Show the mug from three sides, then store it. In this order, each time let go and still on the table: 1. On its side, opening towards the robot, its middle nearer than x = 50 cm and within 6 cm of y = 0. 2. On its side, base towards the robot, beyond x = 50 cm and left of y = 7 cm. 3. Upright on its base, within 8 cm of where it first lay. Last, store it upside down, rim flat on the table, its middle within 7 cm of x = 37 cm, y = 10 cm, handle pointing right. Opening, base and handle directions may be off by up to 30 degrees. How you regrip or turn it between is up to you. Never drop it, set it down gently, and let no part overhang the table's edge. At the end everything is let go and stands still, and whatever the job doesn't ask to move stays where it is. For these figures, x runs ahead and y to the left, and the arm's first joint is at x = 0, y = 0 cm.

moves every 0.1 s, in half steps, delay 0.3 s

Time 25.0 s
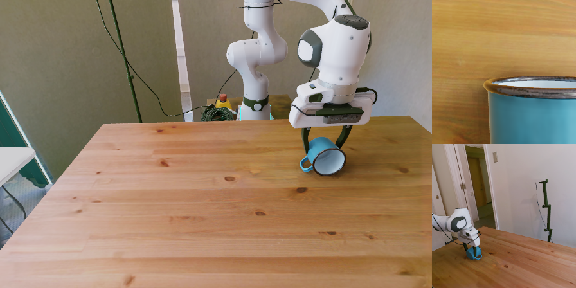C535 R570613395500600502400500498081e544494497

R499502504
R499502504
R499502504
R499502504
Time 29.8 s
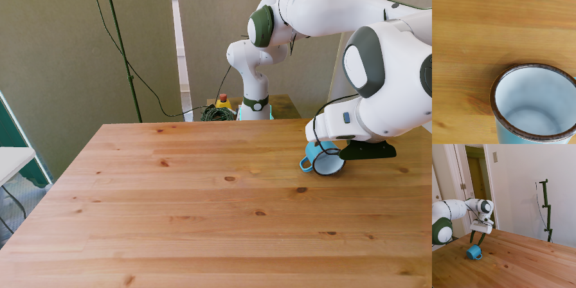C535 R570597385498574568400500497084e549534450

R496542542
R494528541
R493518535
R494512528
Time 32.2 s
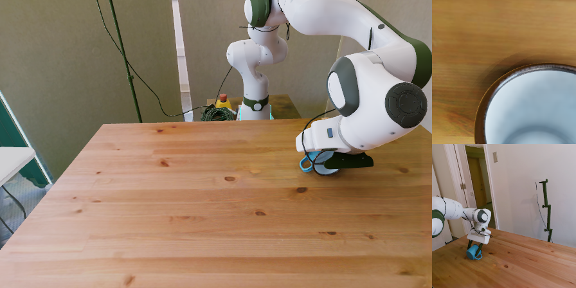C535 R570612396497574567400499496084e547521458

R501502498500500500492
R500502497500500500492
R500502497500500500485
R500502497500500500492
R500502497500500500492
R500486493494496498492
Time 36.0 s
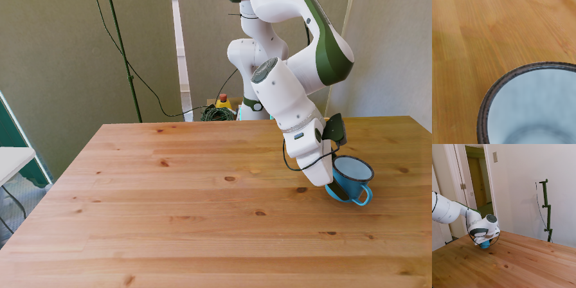C535 R573614359558579481469500405082e532506475

R519502479497490488490
R516502482498492489490
R515502484498494489490
R514504485497496490490
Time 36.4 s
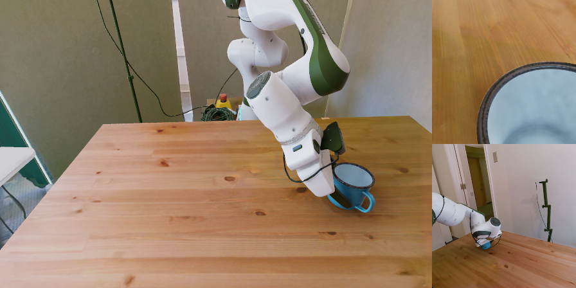C535 R574617357563576483473500404082e529509471

R514504488499496492490
R513502490500496493490
R513502490499496494490
R513502490499496494490
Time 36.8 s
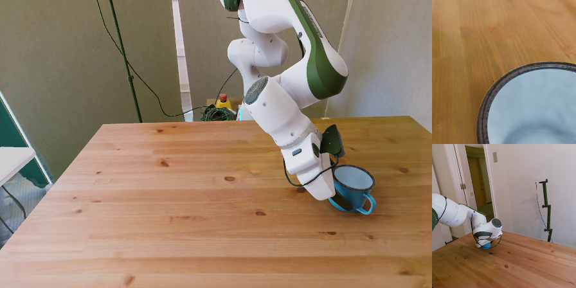C535 R574617356564575483474500403082e529510470

R513502490499496494490
R512502491499496494490
R508502493
R505502496
hold
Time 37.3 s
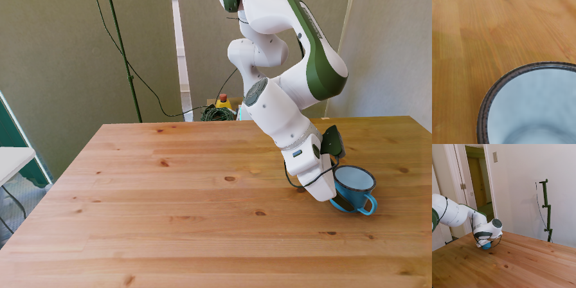C535 R575618355565574483475500403082e528511469

hold
hold
hold
R499502502500500500514
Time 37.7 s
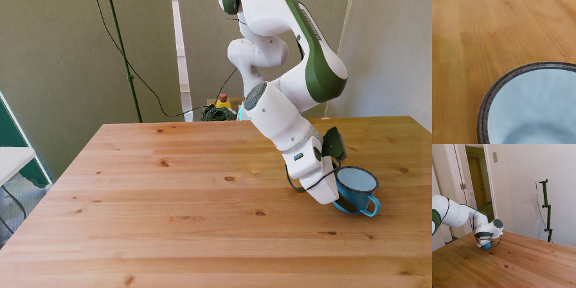C535 R576618354567573484476500403082e528512468

R500500503
R488486509
R478470513
R456444515
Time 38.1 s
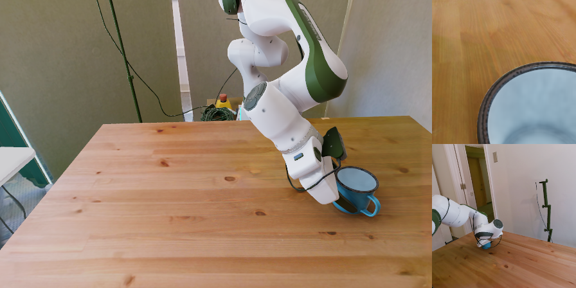C535 R576618354567572484476500403083e528512468

R440422520
R436416519500498500500
R441420518
R460444517
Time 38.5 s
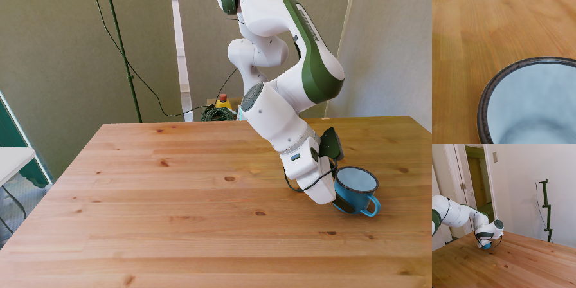C535 R574617355567572484476500403084e527511468

R477466517502496504500
R487482518504496505500
R491488516504498505500
R489488514502498507500
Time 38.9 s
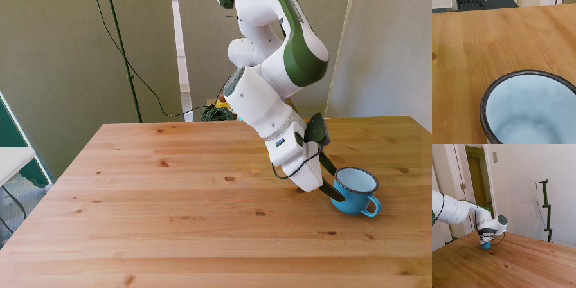C535 R567608355569571483476500403084e526508472

R489488514502498507500
R490488513502498507500
R492488511
R496492509
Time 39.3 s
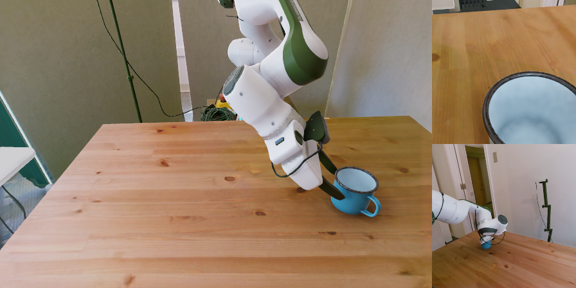C535 R567607355569571484477500403084e526508473

R500498507
R504504505
R504508505
R502506501
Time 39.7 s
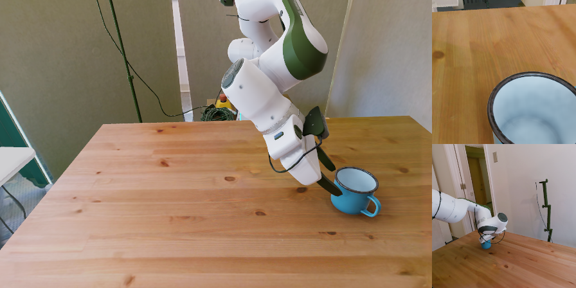C535 R565605356567572485479500402084e526507474

R498504499
R498502496
hold
hold
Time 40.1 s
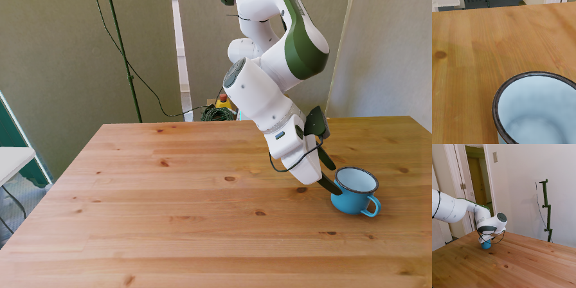C535 R566606357567573486478501402084e527507474

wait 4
R512514491498498499500
R525528487498494499500
R536540485
R540548483
R534544481
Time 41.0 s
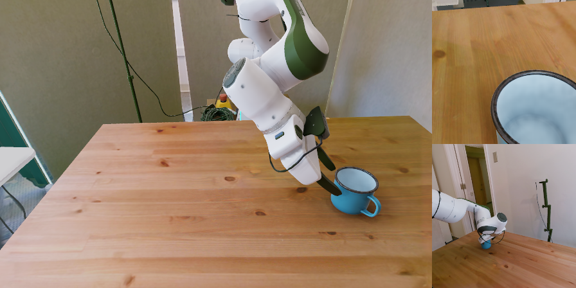C535 R566606357567573486478501402084e527507474

R530538480
R524532481
R522526481
R520522480
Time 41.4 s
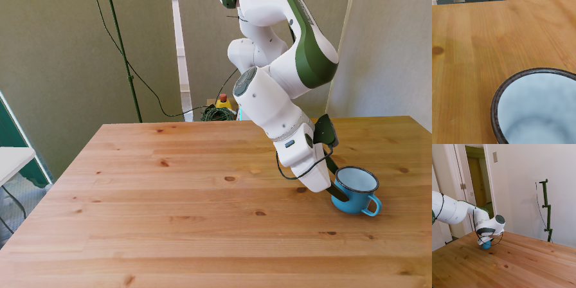C535 R571611357566574487479501402084e528509472

R520520480
R520518480
R519520482
R517520480
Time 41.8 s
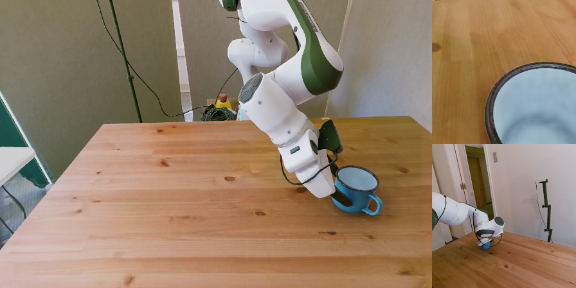C535 R573614356566574487479501402084e528510470

R514516481
R512512481
R509508482
R506506482
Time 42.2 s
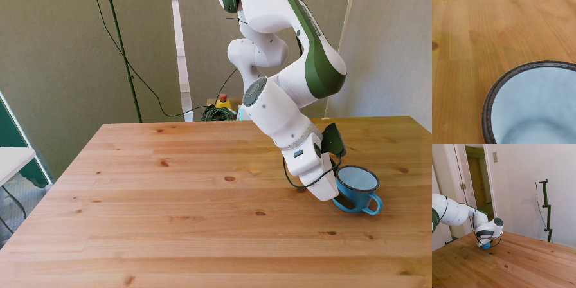C535 R575616356566574487479501402084e528511469

R504504485
R503504490
R500502493
hold
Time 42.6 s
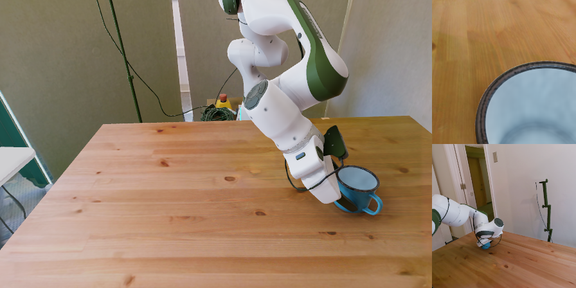C535 R576617355567573487480501402084e528512468

hold
R498496503
R498496503
R499498504
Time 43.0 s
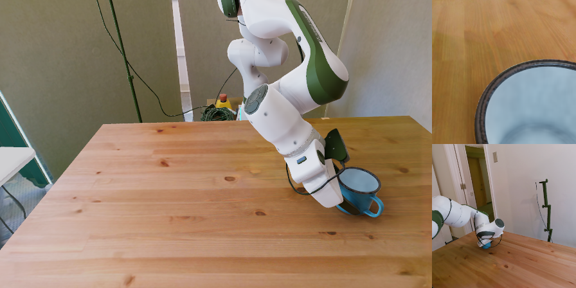C535 R576618353568573487481500402084e527513466

R499498504
R501498506
R501498506
R501498506
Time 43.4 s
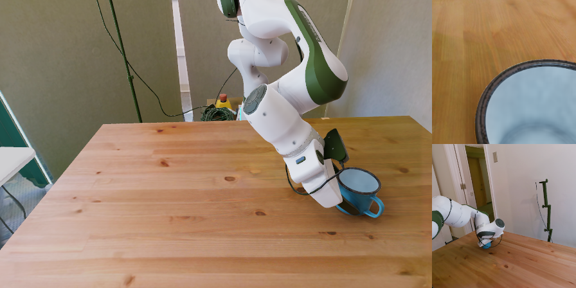C535 R576618353568572487481500402084e527513466

R501498506502500501492
R501498506502500501492
R499498504502500501485
R499500504502500501492
R499498504502500501492
R499480512502500507492
R496462519503500512490
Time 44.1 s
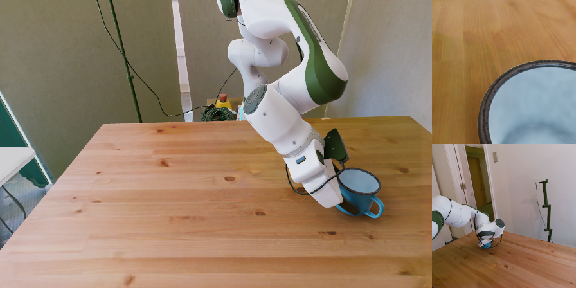C535 R576618353568572487481500402081e527513466

R493450535507502528490
R491440551510502540490
R490444563513504550490
R490448570512504554490
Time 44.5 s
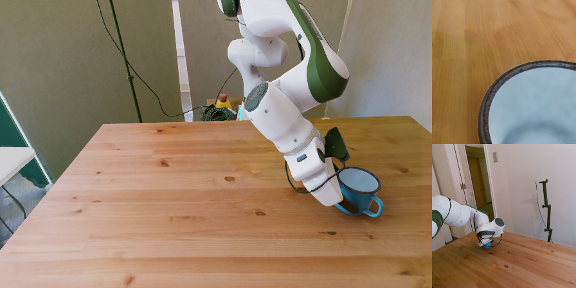C535 R576616354566574487481500402081e528512468

R484458574512506554490
R482466574512506554490
R477474573512506554490
R475478569512506554490
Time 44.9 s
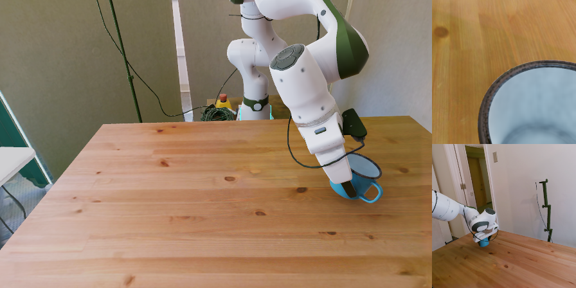C535 R575610361547588491482500402081e534505475

R478478566510508553490
R479478564510508553490
R480480563509508554490
R478480561509506554490
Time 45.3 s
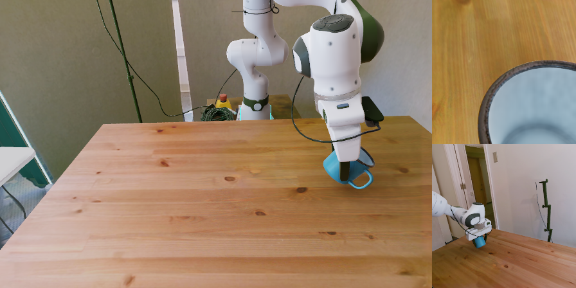C535 R573607371520598497482501402081e540500482

R480484560509506554490
R481484558507506553490
R481486556507506553490
R482488554507506553490
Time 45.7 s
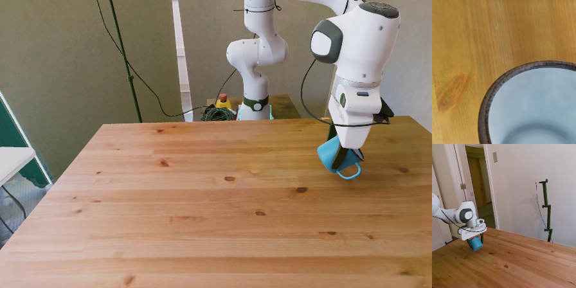C535 R570606380493600503480502402081e543498486

R483490552509506554490
R484494551509506554490
R489504544509506552490
R493512535508504546490
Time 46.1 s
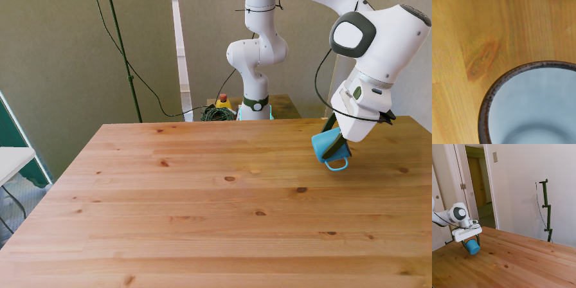C535 R567605390466594509479502402081e547498487

R497512520506504535490
R501518506503504525490
R502518497501504518490
R503518492500504513490
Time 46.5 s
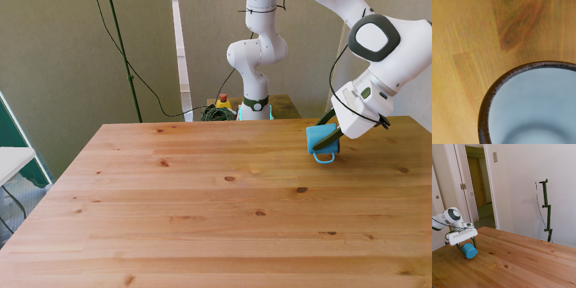C535 R564605399444582514478501402081e550499486

R504516491500504510490
R506514492498504509490
R507512490498502509490
R508514489498502506490
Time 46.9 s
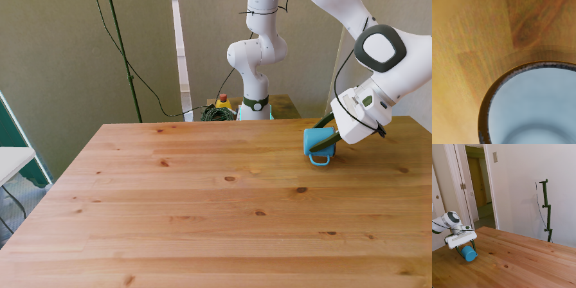C535 R563608402437576516477502403081e552501483

R508512489
R507508488
R508504486
R508502486
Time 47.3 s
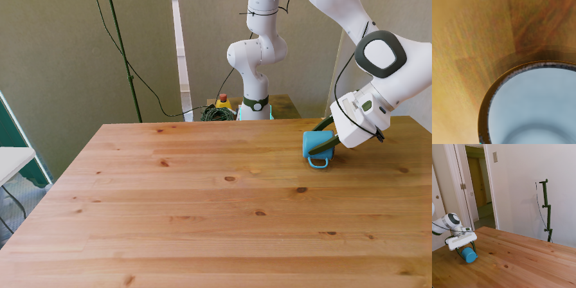C535 R563611402436575516477502403081e552502481

R508502486
R507502488
R506502492
R501502496
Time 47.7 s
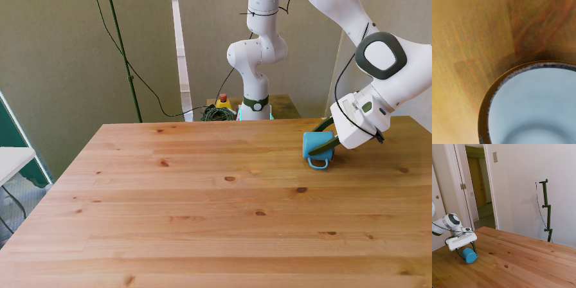C535 R564611402436575516477501403081e553503480

hold
hold
hold
hold
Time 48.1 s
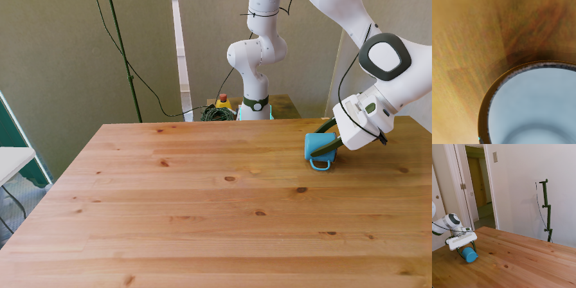C535 R565611400435574516476500403081e553504479

hold
R500500503500500500514
R502498504
R515482504
R529464505
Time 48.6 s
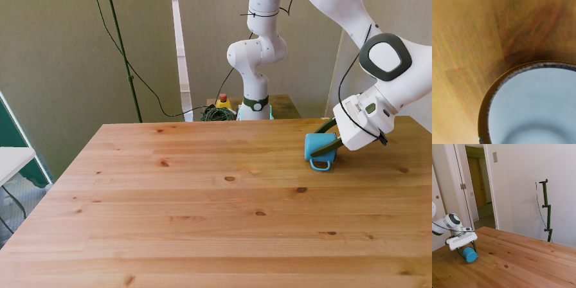C535 R564611400435574516476500403081e553504479

R545436497499500492500
R557414491496500485500
R545416494494500468500
R528424499493500457500
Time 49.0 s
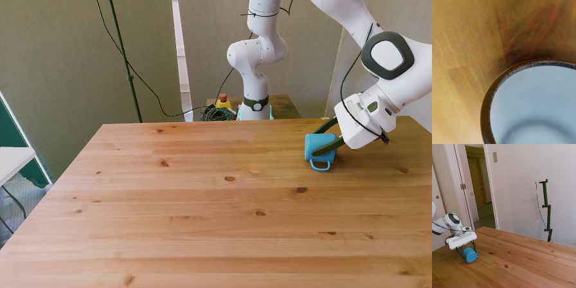C535 R566610400434574516476499403084e554504479

R507440508491500448500
R489456512488498443500
R476472519486498442500
R471480525486496442500
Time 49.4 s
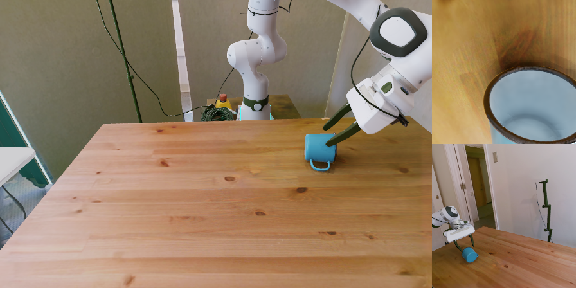C535 R573599397444582514475499403084e553501484

R471486528485496444500
R473488529482496444500
R475490529482496444500
R474490528479498444500
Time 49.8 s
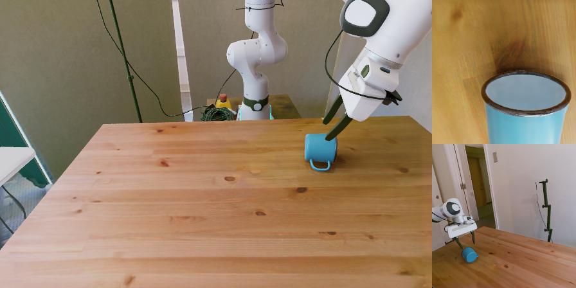C535 R570595396468594510474502403084e547495495

R472492527479498444500
R472494524478498446500
R472498524478498446500
R473498522478498446500
